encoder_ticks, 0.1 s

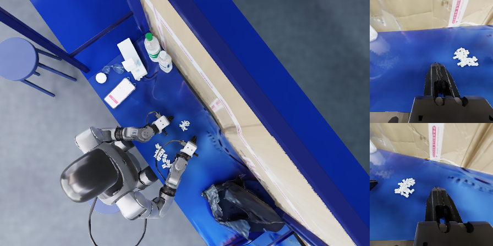R joints -12 -30 26 -11 33 22 -9, 323 -92 28, 83 36 -43, 39 -92 -1, 0. L joints -5 11 -31 -23 -21 39 44, 288 56 20, 87 0 -49, -2 -100 -4, 0. Camera 294 -46 1003, 3 4 -100, 81 -59 0
1910,1709,2340,1922,2424,2300,1945,0,1997,2171,1699,1785,1805,2490,2549,0

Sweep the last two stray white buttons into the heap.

1910,1709,2340,1922,2424,2300,1945,0,1986,2168,1704,1774,1806,2477,2547,0
